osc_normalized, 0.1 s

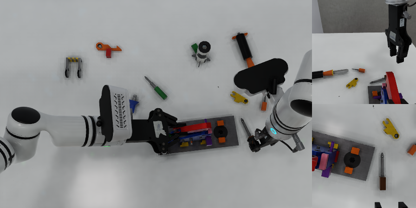R 274 -180 87, -10 -4 -99, 32 -95 1, 30. L 311 -1 101, 6 -87 -50, -100 -7 0, 12. Camera 168 60 929, 24 -1 -97, -6 -100 0

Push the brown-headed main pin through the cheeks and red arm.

[0.028, 0.008, -0.057, 0.000, 0.000, 0.000, 0.30, 0.000, 0.000, 0.000, 0.000, 0.000, 0.000, 1.00]
